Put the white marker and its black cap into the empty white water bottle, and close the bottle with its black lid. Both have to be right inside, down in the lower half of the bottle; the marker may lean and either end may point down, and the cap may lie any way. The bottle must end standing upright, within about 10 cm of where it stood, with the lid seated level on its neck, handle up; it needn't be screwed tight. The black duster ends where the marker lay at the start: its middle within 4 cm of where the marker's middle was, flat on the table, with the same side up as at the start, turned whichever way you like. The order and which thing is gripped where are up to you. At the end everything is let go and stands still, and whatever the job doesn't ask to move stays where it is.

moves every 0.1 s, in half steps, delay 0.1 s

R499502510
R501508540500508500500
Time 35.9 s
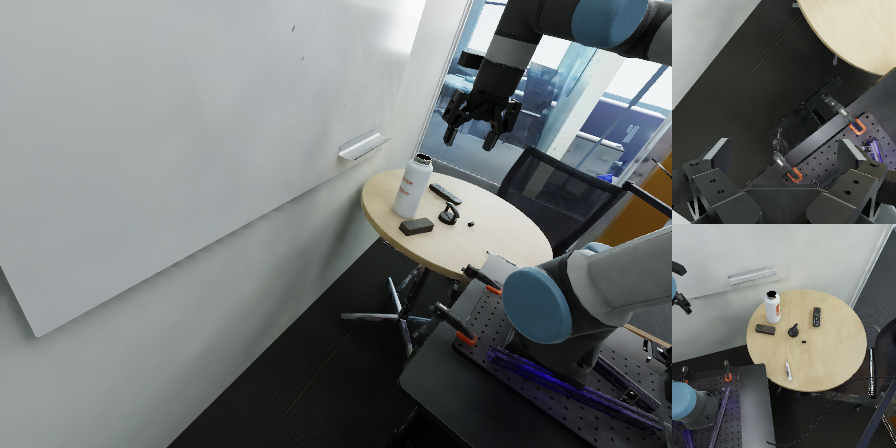C535 R579554410501600501599499517085

R506518586500516500500
R515534641500528500500
R533554697500538500500
R556578748499550502500
R552568706499540502500
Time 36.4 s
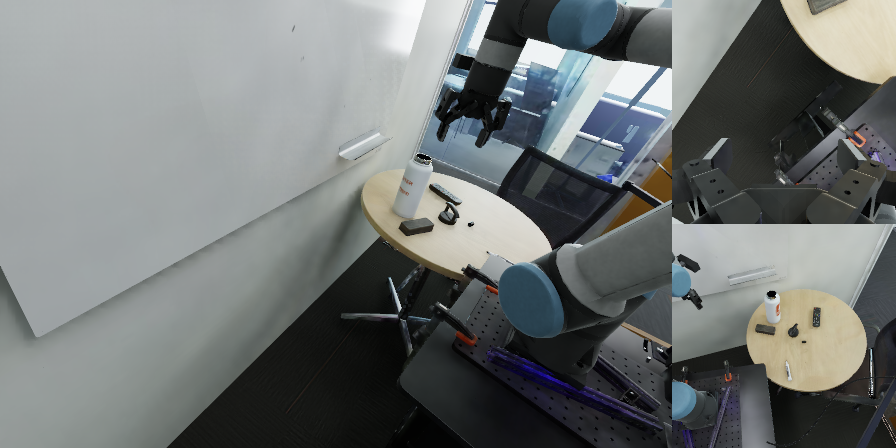C535 R581558429501600502600499504085

R580590732499546502500
R614618753499552502500
R599600703498544499500
R636632727497550500500
R608602664498538499500
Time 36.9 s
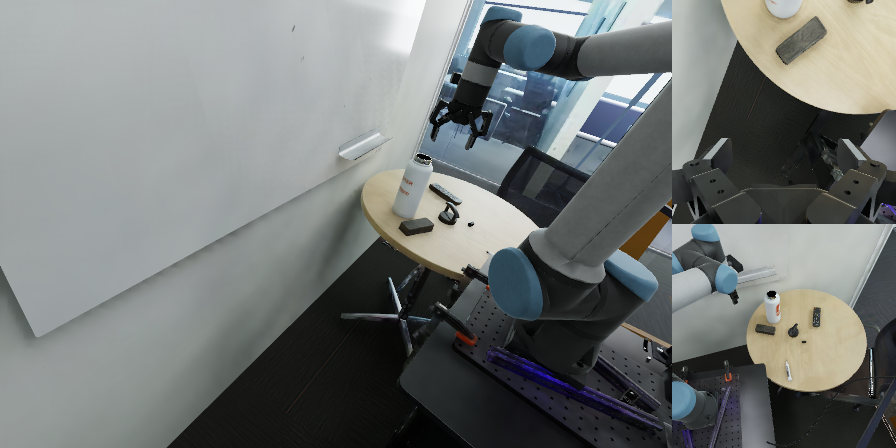C535 R594572464500600501598500480085

R650636686499546502500
R620608637500534500500
R664646659499544502500
R631616618500534500500
R673652632499542502500
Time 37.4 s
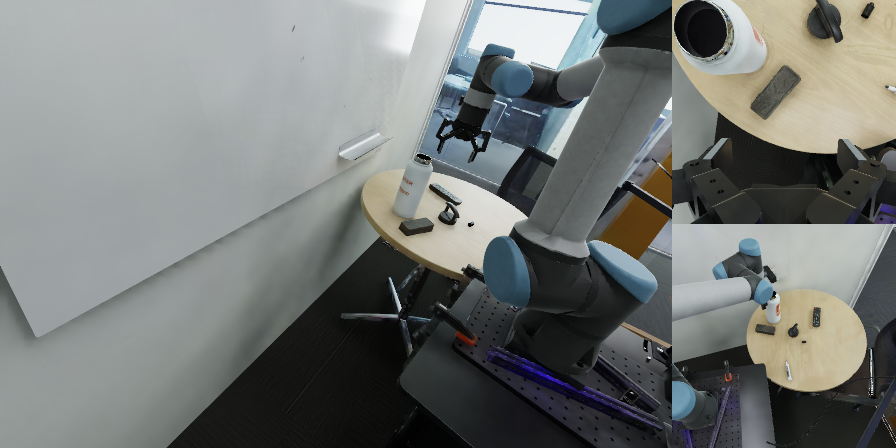C535 R614590488500600501592500460085

R635620598499532502500
R674654604499540502500
R699680599499544502500
R666650576499536502500
R677662565499538502500
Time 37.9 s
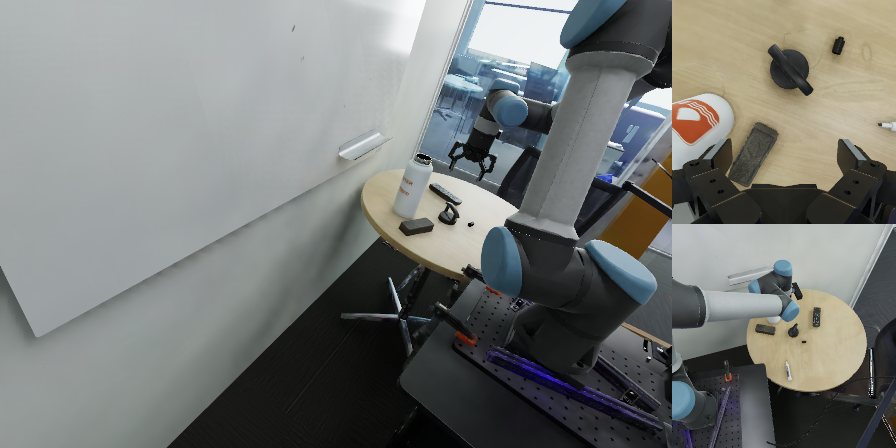C535 R639612505500600500582500442085

R670658549499536502500
R659650537500534500500
R630624523500528500500
R589586512500518500500
R553554505500512500500
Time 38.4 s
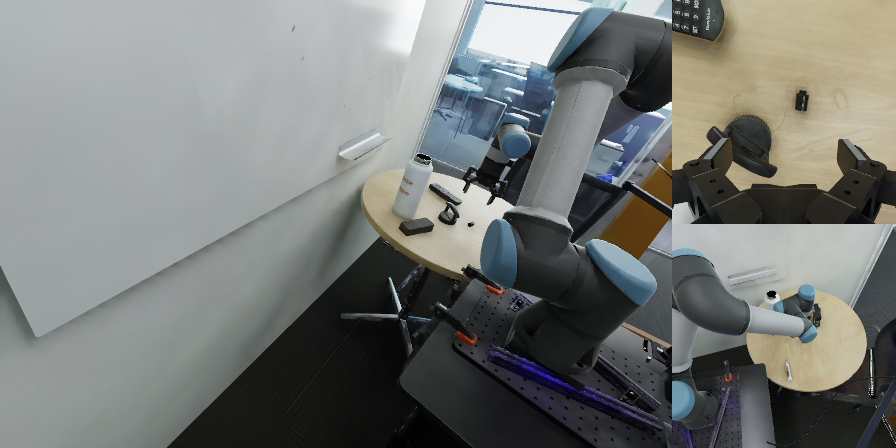C535 R660631511500600500572500430085

R528530500497506500500
R514516499
R507510498
R503508497
R500506497
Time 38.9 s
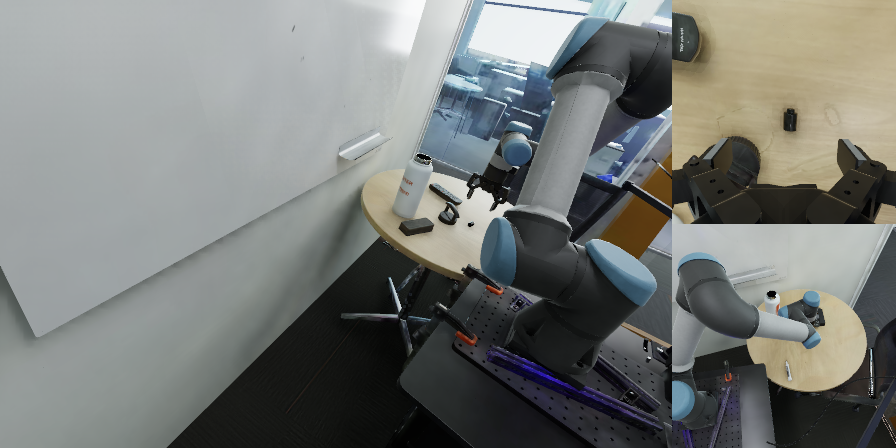C535 R665636512500600500569500428085

R500504497
hold
hold
hold
hold
R500508500503500500465
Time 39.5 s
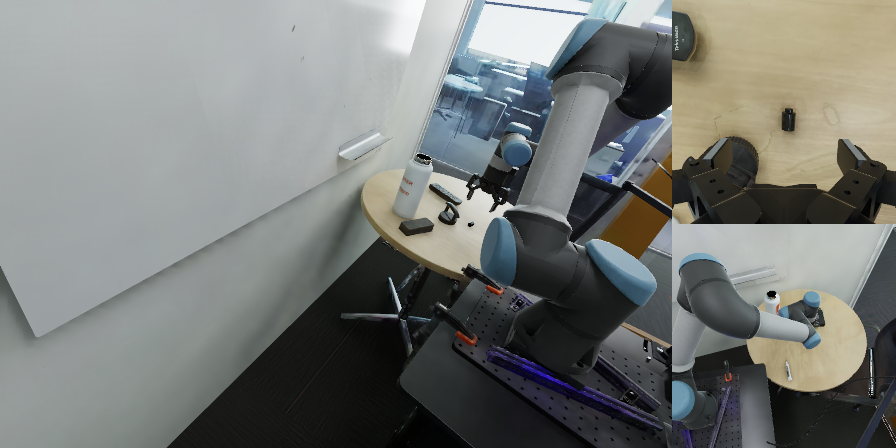C535 R665637512500600499569500428085

R501520498503502500465
R503530497502502501465
R501538496
R502542494500504500479
R501542493500504500495
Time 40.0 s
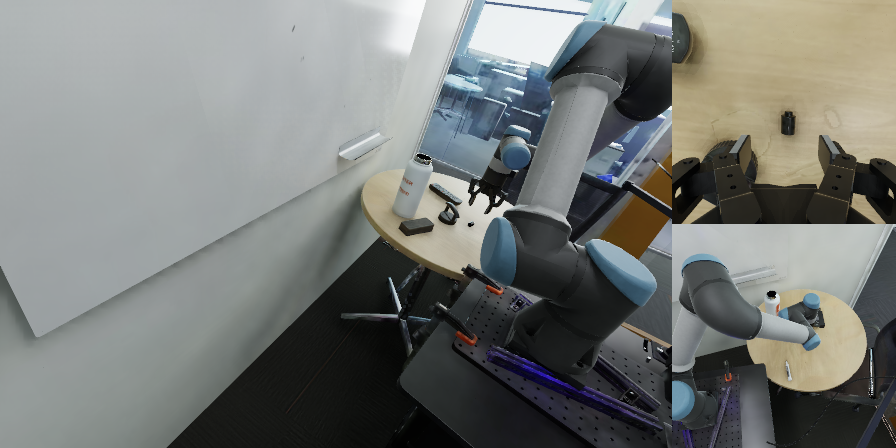C535 R666640512500600500568500427050

R500534494
R500532494
R500532494
R501530496
R501530496
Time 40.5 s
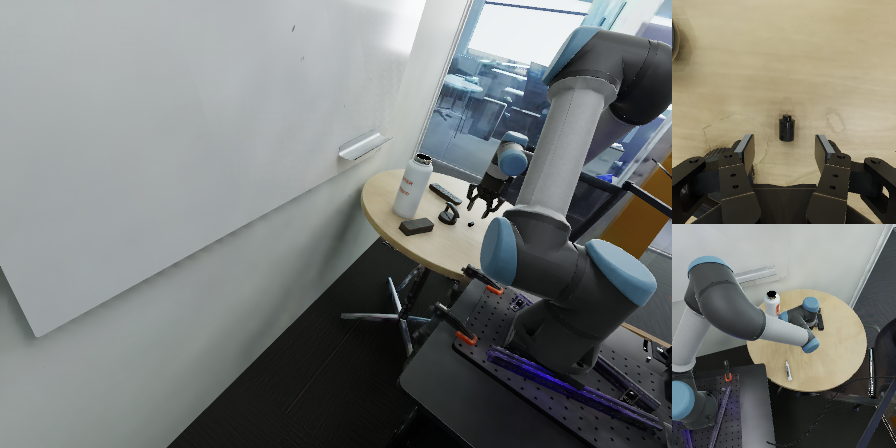C535 R666645511500600500567500426050

R501528496
R501526496500502500500
R500524497
R500522497
R498522496
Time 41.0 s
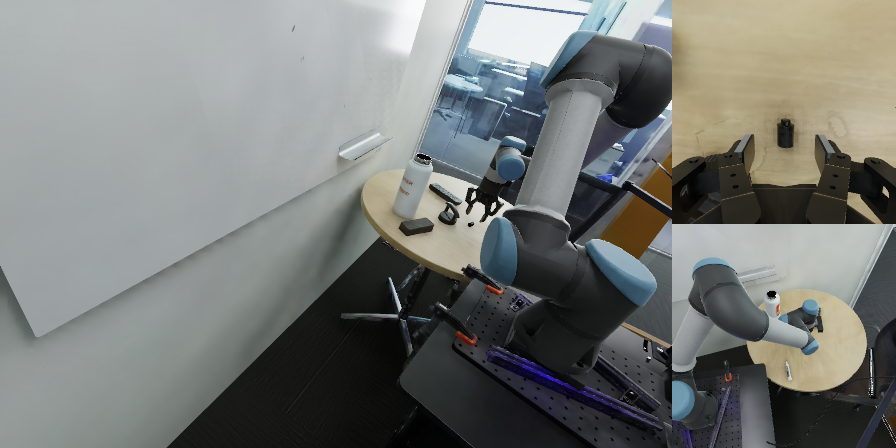C535 R666648511500600500567500426050

R498520496
R498518496
R500518497
R500516497
R500514497
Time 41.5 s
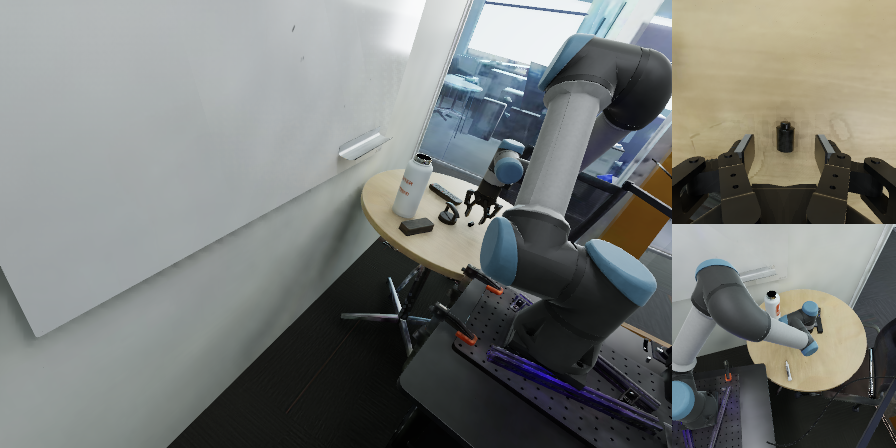C535 R666651511500600500567500426050

R498512499
R498510499
R498510499
R498510499
R498510499
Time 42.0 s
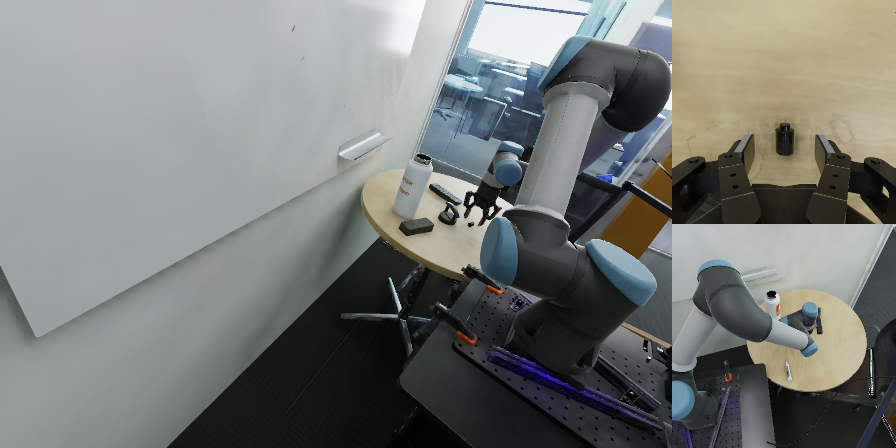C535 R666652511500600500567500425050

R498510499
R498510499
R498510499
R498510499
R498510499
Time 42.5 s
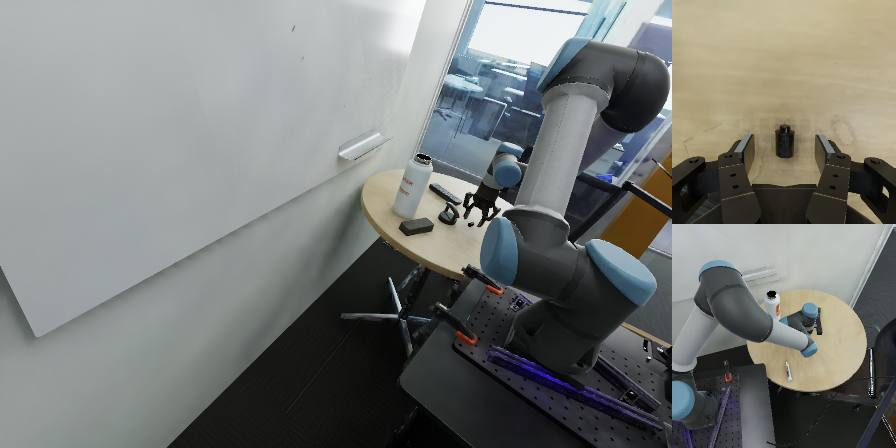C535 R666654511500600500567500425050

R498510499
R498508499
R498506499
hold
hold
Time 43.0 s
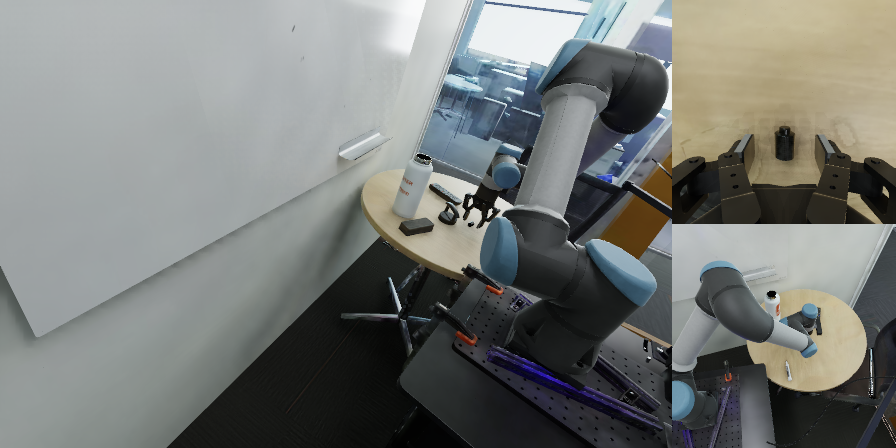C535 R666655511500600500567500425050

hold
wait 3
R500500500500500500460
R500498500500500500460
R500498500500500500460
hold
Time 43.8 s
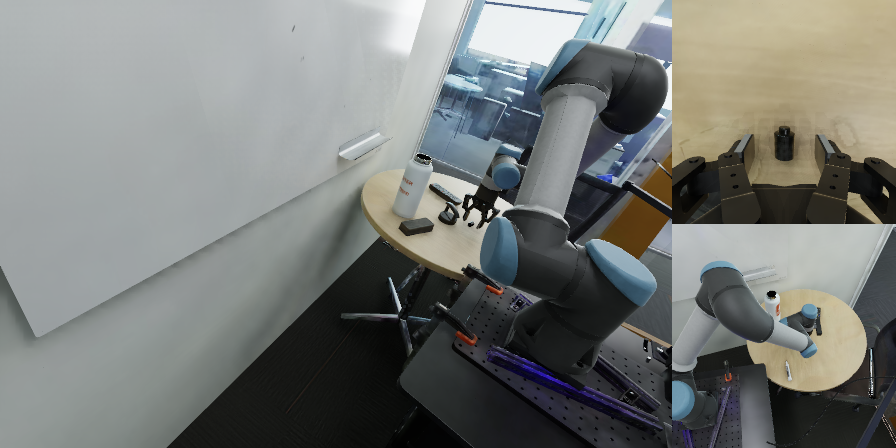C535 R666655510500600500567500425043

R500498500500500500464
R500498500500500500479
R500498500500500500484
R500498500500500500484
R500498500500500500484
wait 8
R502456507
R504360511
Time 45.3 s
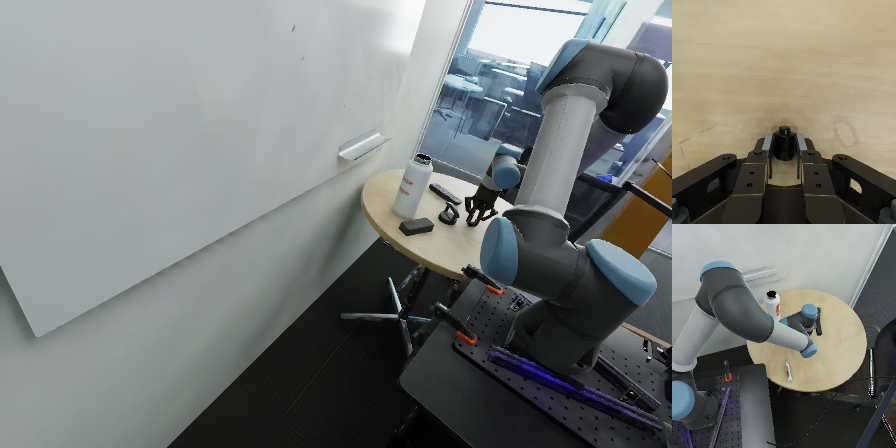C535 R666655510500600500567500425016

R502266507
R502286504
R498290496
R498356496
R498406496
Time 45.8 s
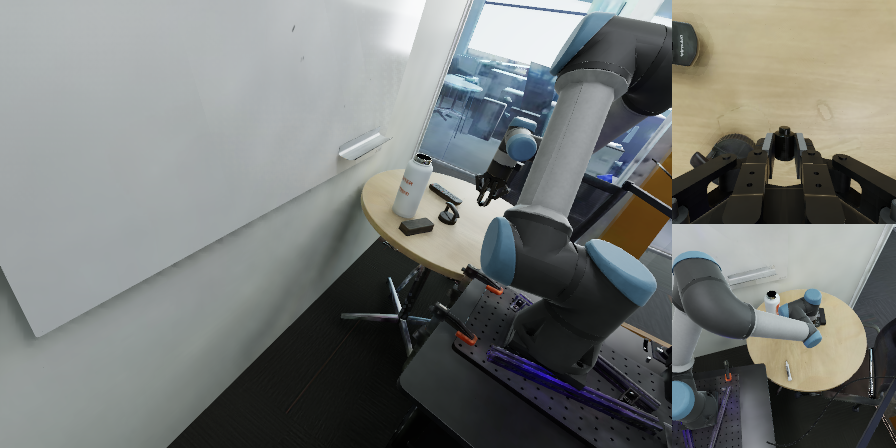C535 R666626511500600500567500425016

R500446500
R500472503
R500486503
R502492504
R502496504
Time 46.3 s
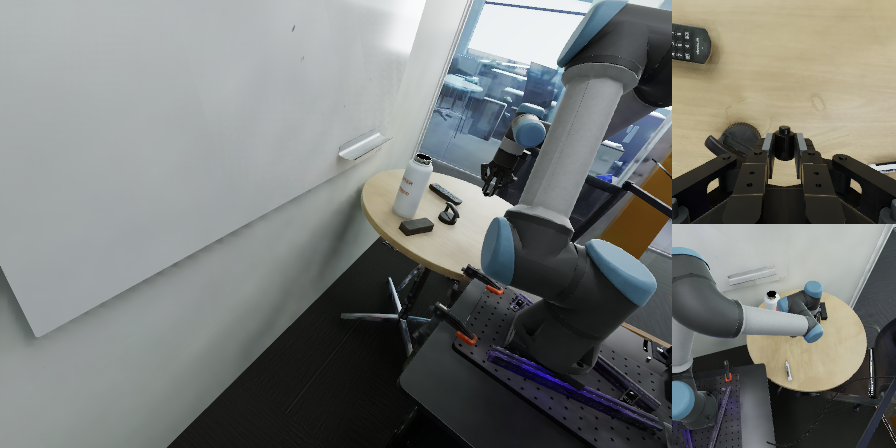C535 R666620510500600500567500425016

hold
hold
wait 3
R471488510
R401448531
R300392552
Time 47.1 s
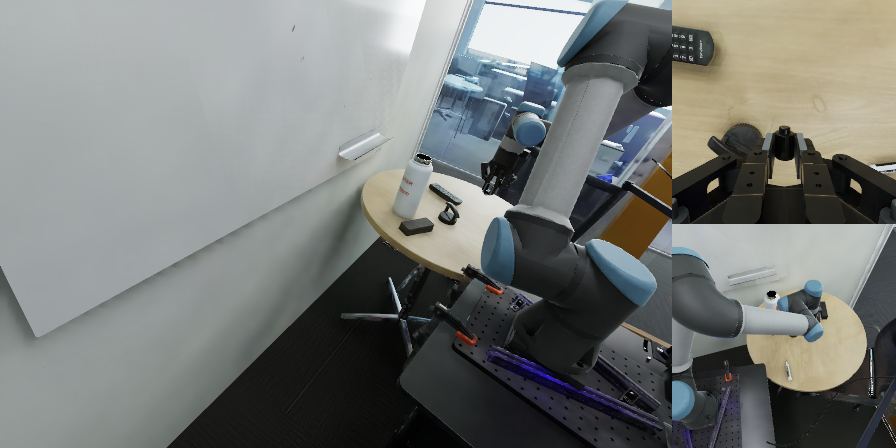C535 R665619511500600500567500425016

R312398546
R234354543
R292386527
R237354512
R298388501
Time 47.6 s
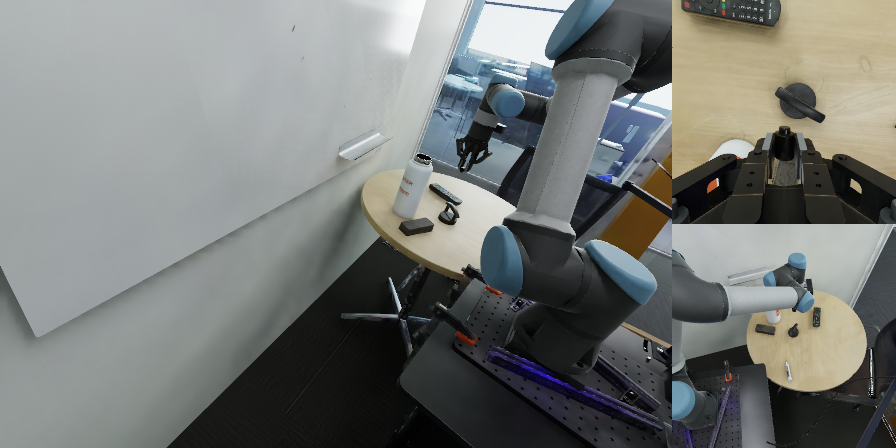C535 R631601518500600500567500425016

R273372484
R303386476
R352414477
R402442483
R447466489
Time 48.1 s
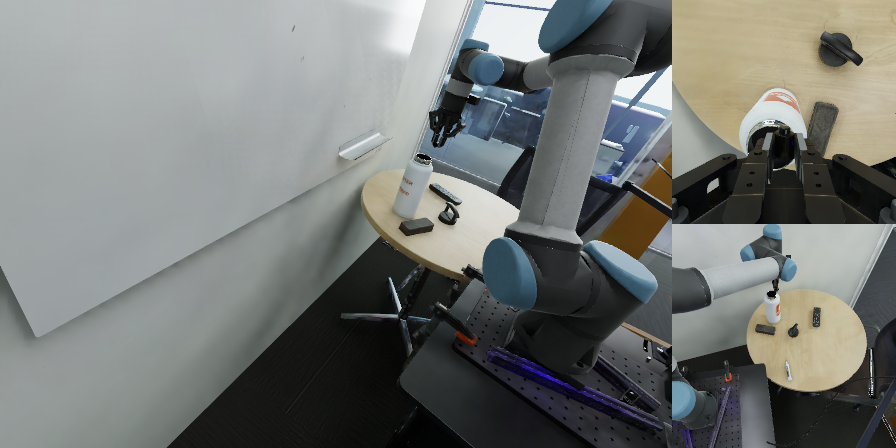C535 R604586517500600500567500426016

R474482494
R490490497
R496494499
hold
hold
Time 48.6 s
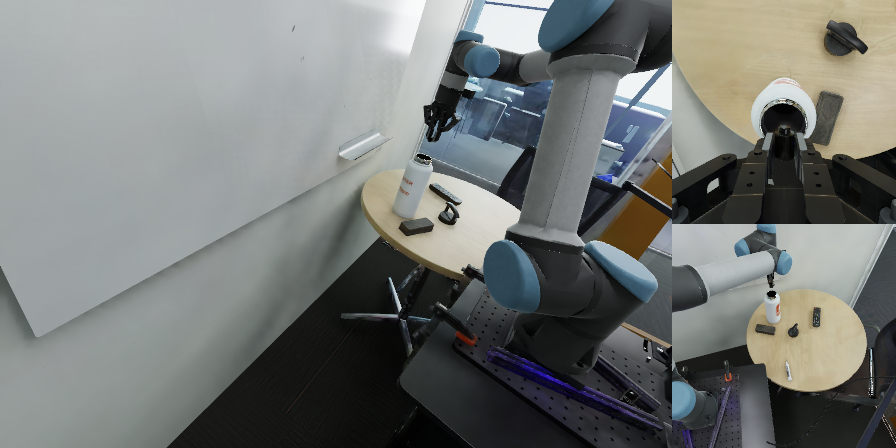C535 R599583516500600500567500425016

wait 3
R500512500
R498522499
R498522499
R497530497
R495534496
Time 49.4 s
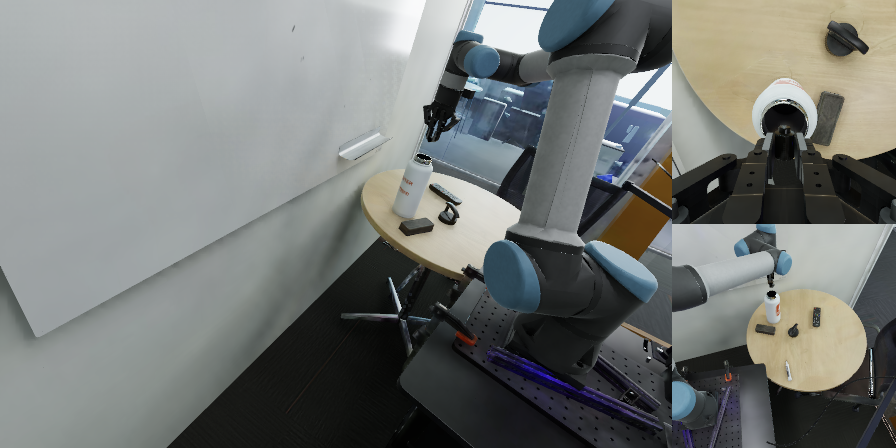C535 R599584516500600501567501425016

R495534496
R494538495
R494538495
R494540495
R495534496
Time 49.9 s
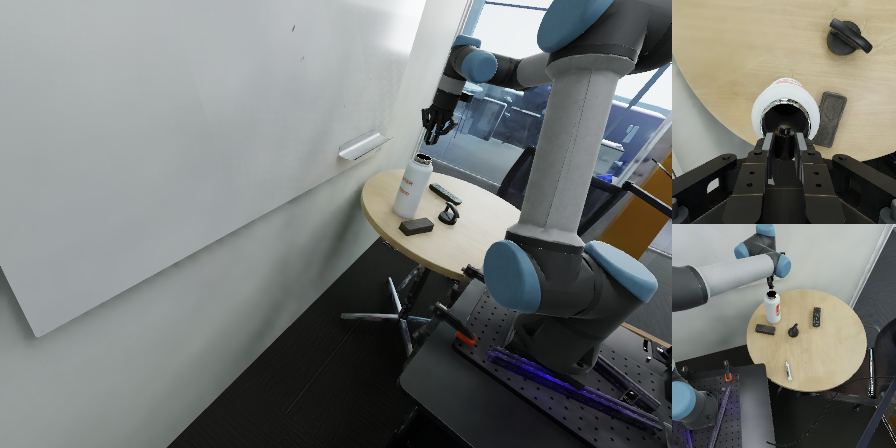C535 R598587516500600501567501425016

R497534495
R497532495
R497532495
R497532495
R497532497
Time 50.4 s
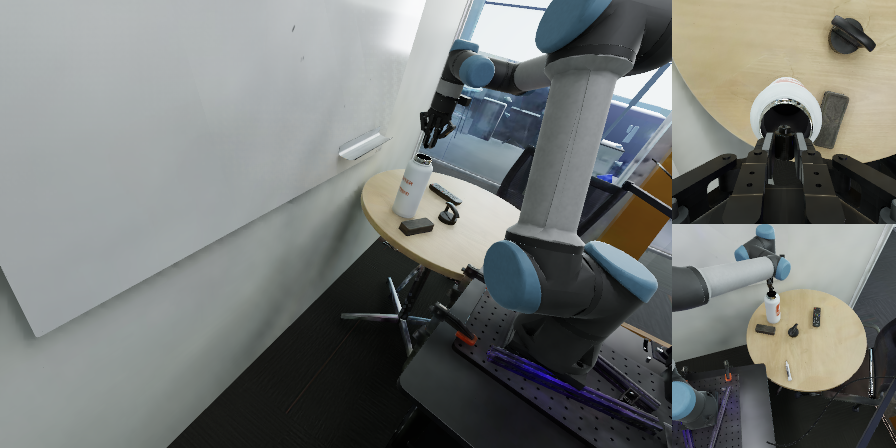C535 R598590515500600501567501425016

R497530497
R497528497
R498528496
R498526496
R498526496
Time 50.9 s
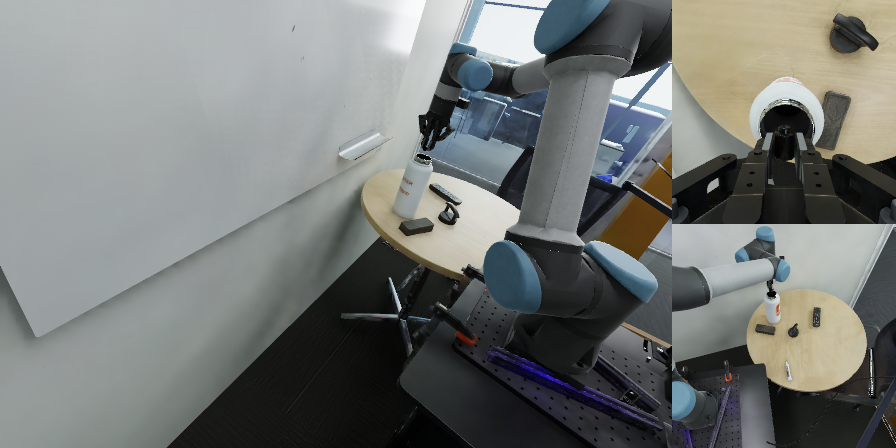C535 R598591515500600501567501425016

R500524497
R500522497
R500522497
R500522497
R500522497
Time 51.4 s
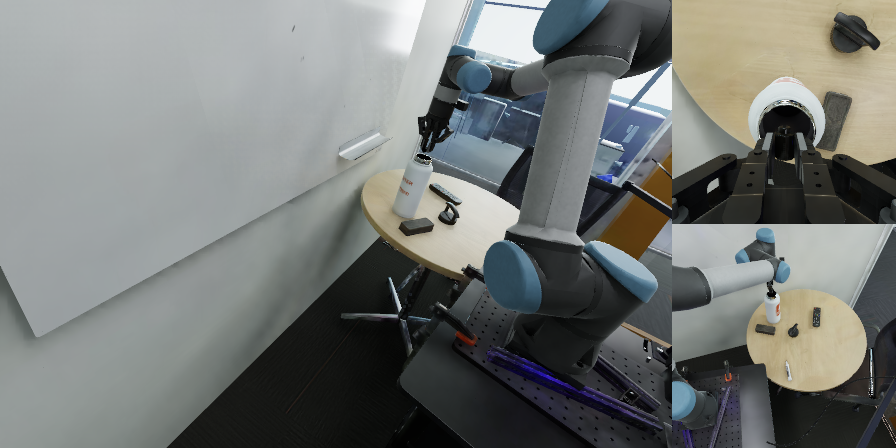C535 R598593515500600501567501425016

R500520497
R500518497
R500518497
R500518497
R500516497
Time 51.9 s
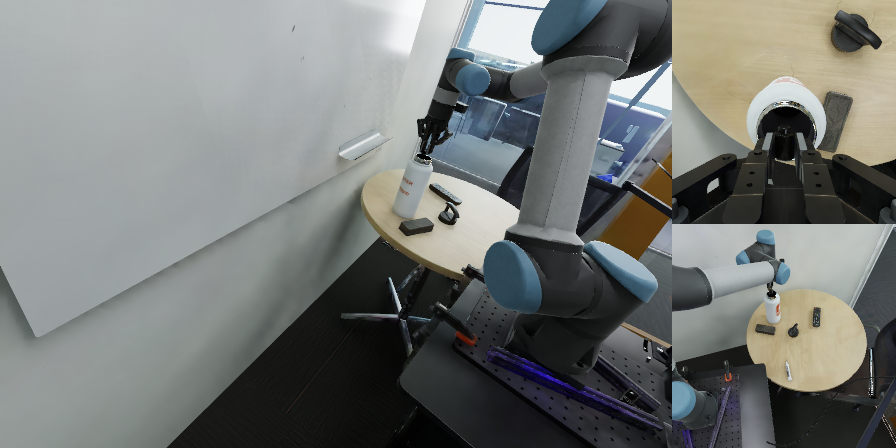C535 R598595515500600501567501425016

R500514497
R500512497
R500510497
R500508497
R500506497
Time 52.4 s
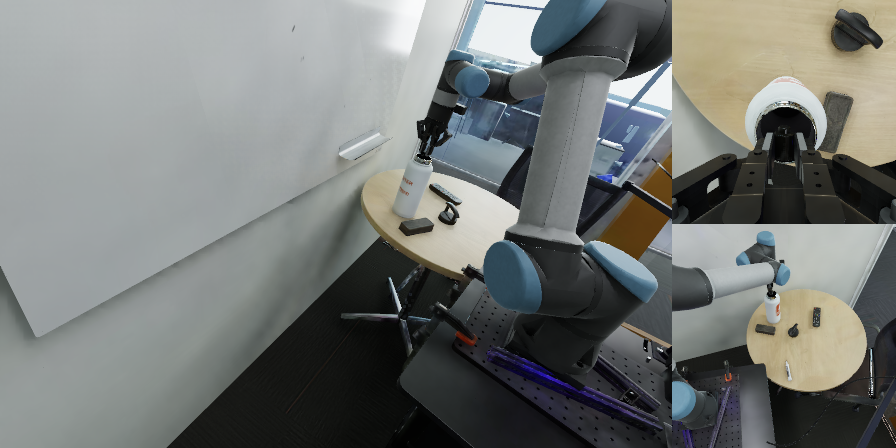C535 R598596515500600500567500425016

hold
hold
hold
hold
hold
R499498502500500500534
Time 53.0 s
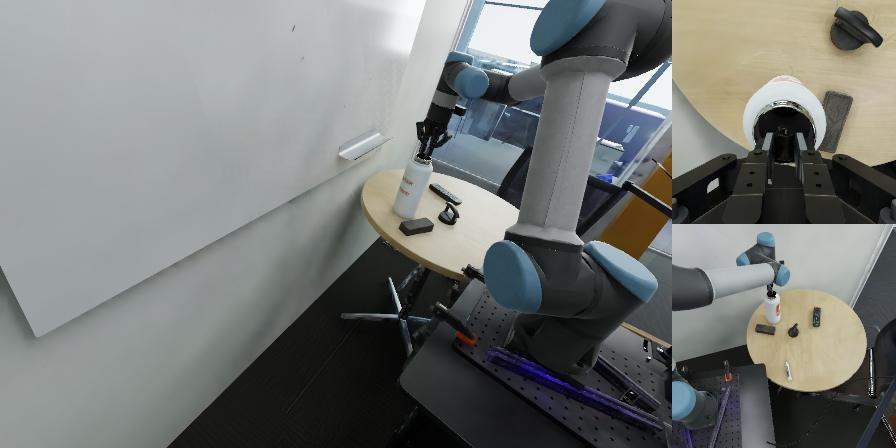C535 R598597515500600500567500425016

R499498502500500500534
R499498502500500500534
R500498503500500500534
R500498503500500500526
R502498501500500500511
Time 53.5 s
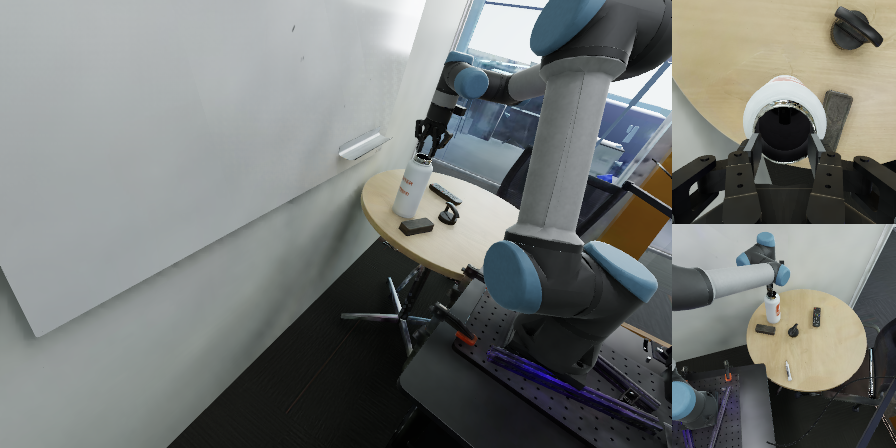C535 R598597515500600500567500425050

hold
hold
hold
hold
hold
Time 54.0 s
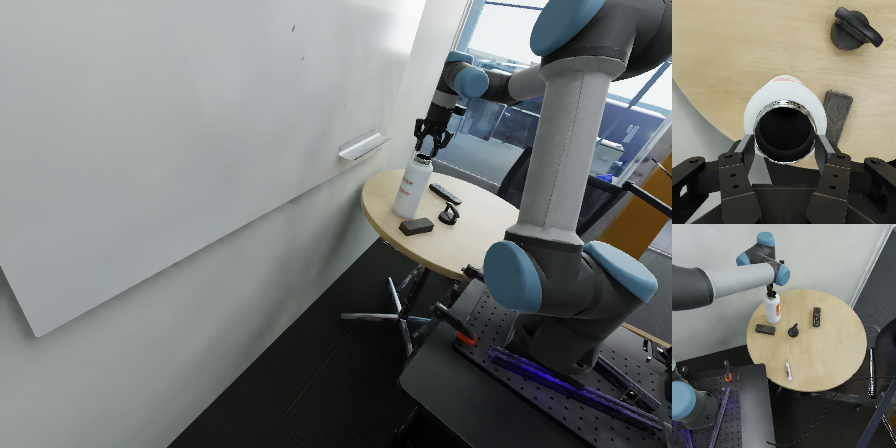C535 R598597515500600500567500425050

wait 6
R507492495
R515484489
R523478482
R528472479
R531470476
R532470475
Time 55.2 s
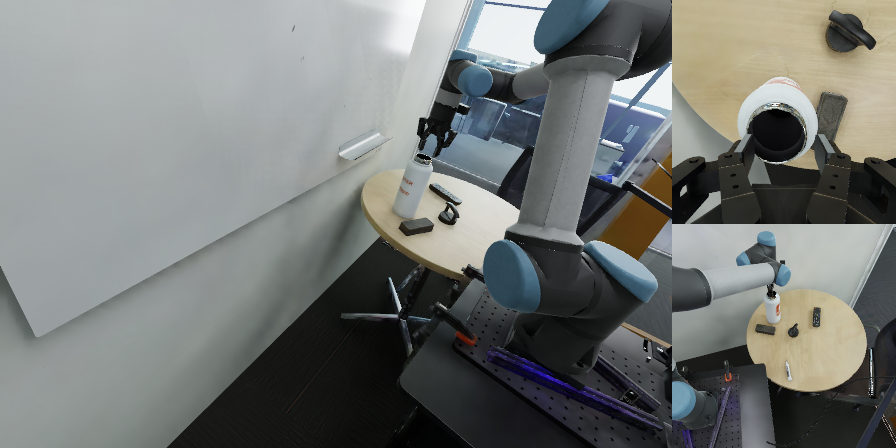C535 R600595514500600500567500425050

R532468475
R532468475
R532468475
R533468473
R525476479
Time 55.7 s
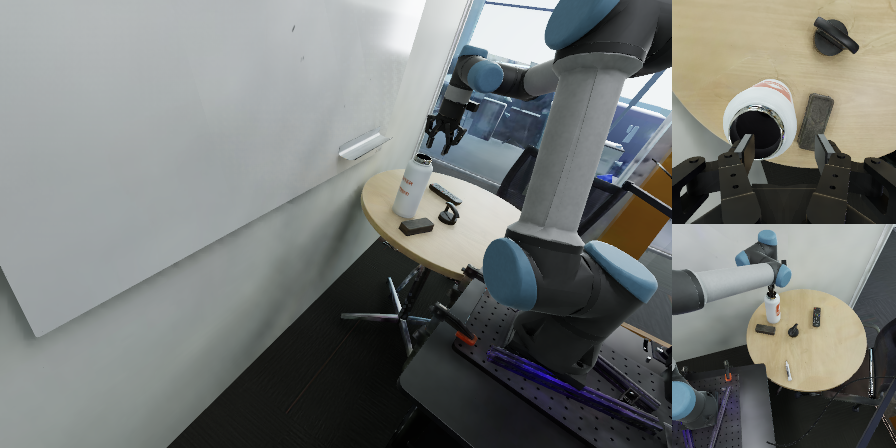C535 R605590510500600500567500425050

R516482484
R509490489
R504494493
R502496494
R501496496
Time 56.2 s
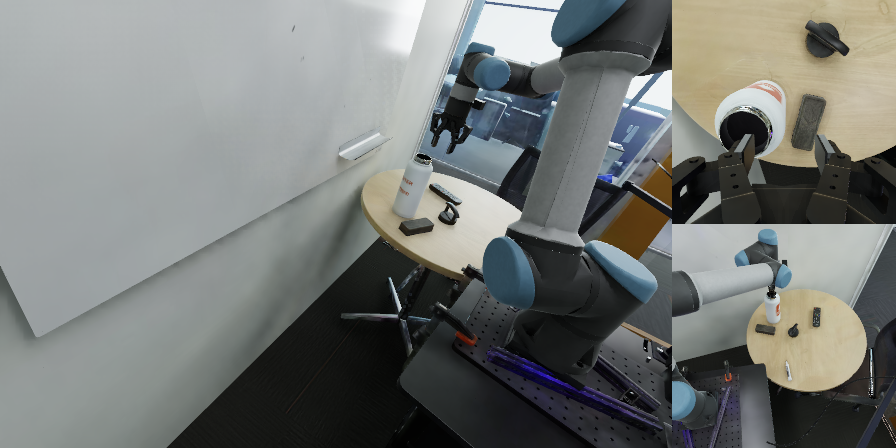C535 R607588508500600500567500425050

R500496497
hold
hold
hold
hold
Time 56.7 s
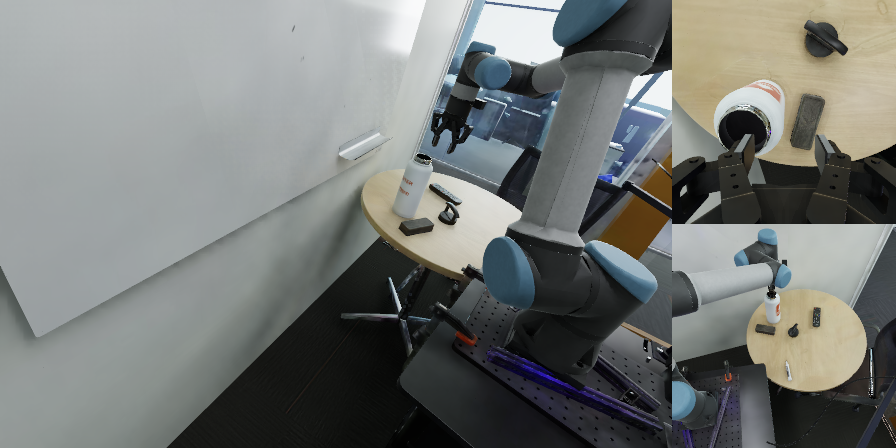C535 R608588508500600500567500425050

R503506500500502500500
R514516496497510497500
R531532492495520493500
R551552486493532486500
R570574478490546481500
R589594468488558474500
R606610458487568468500
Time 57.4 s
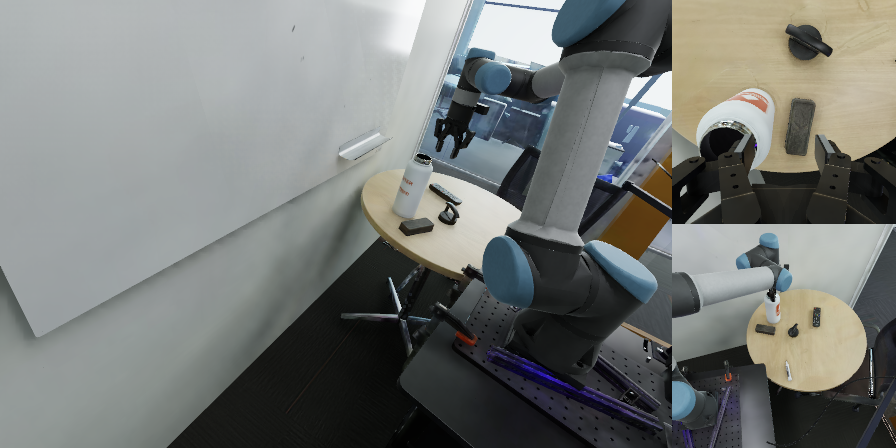C535 R614594506506600496555494416050

R620620447487576463500
R629628436488584458500
R638630425489588454500
R640630417491590451500
R640626408494590448500
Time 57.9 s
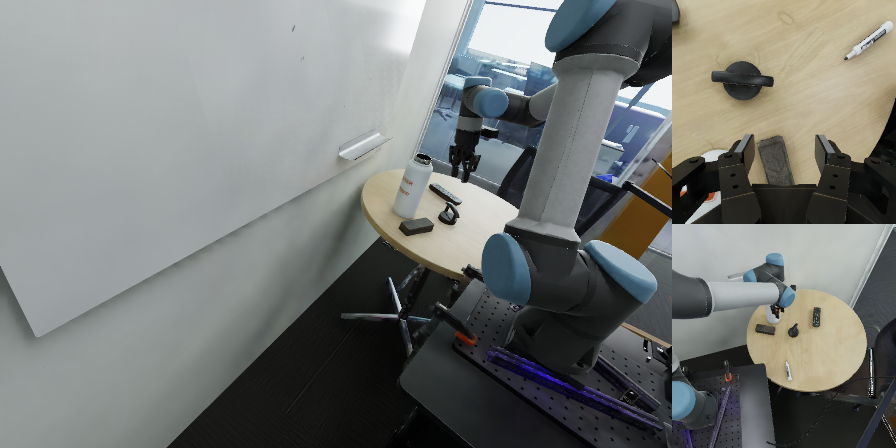C535 R631609498520597486518482403050

R638618401497588445500
R630610398499584445500
R623600397501580443500
R612588398502572444500
R601578402505566447500
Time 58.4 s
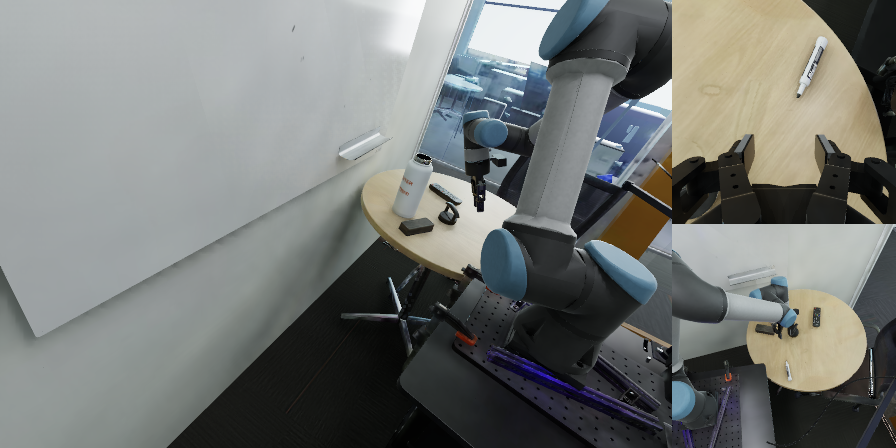C535 R653627482538587470465484408050

R587566411504556451500
R574554421506548458500
R558544437505536465500
R541532454503526474500
R526524469501516483500
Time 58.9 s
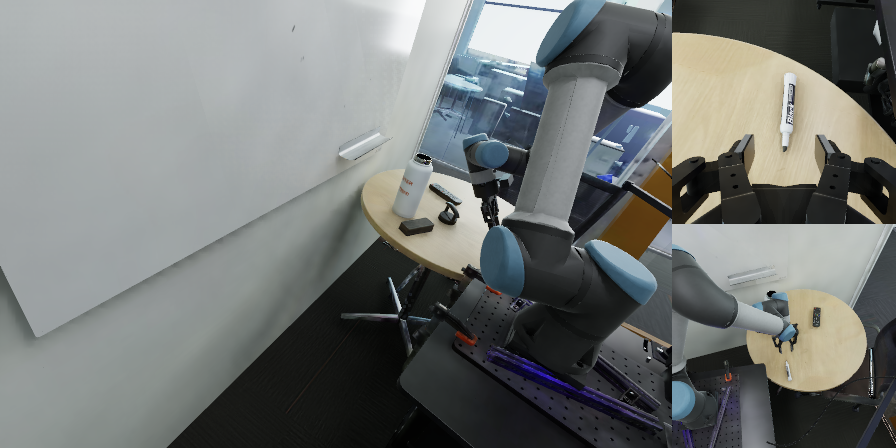C535 R664635470548579461440497420050

R515516482501510490500
R508512491501506496500
R504510495
R503508497
R501508498
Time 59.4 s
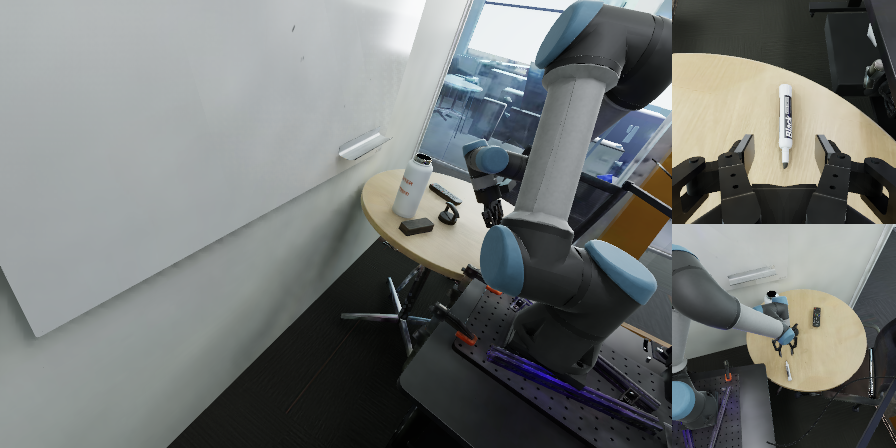C535 R666636468550577460436501423050

R501506498
R500506500
R500504500
hold
hold
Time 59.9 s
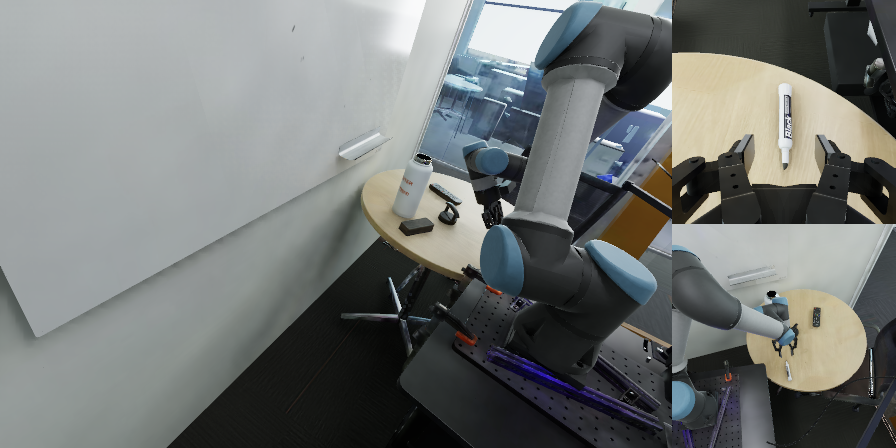C535 R666637468549577459436500423050

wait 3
R503508497
R508518494
R511526491
R513534487498498499500
R516538487
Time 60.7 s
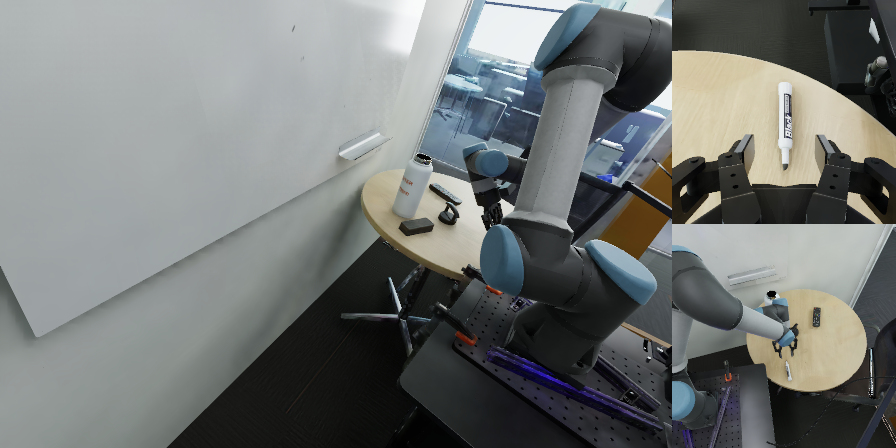C535 R667639468549577459436500423050

R517538486
R513532487
R512530489
R512528489
R511526491
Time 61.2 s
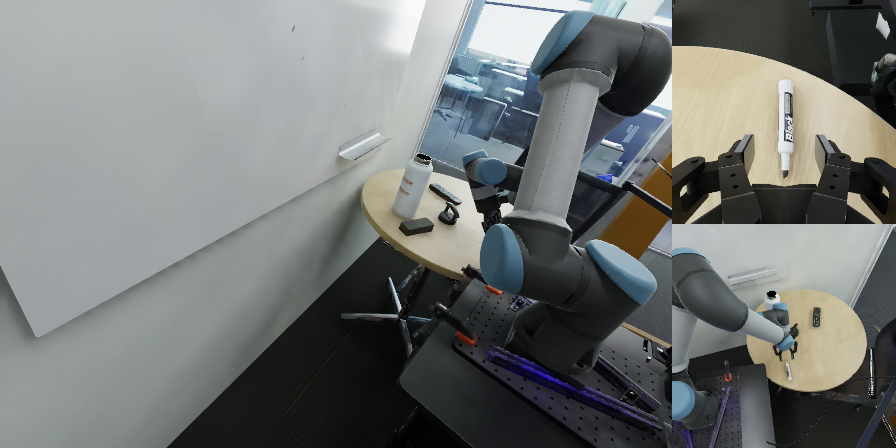C535 R669644466550577459437500423050

R511526491
R511524491
R511524491
R511520491
R508520491
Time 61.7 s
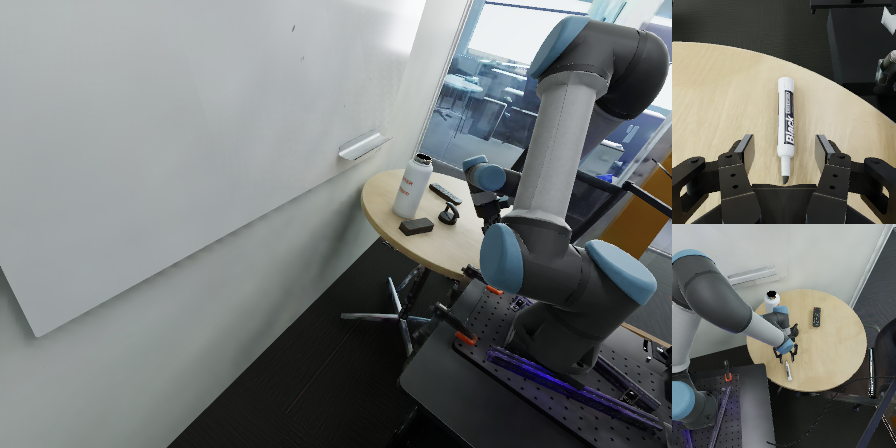C535 R670648465550577459437500423050

R508518491
R506516492
R506514492
R505514494
R505512494
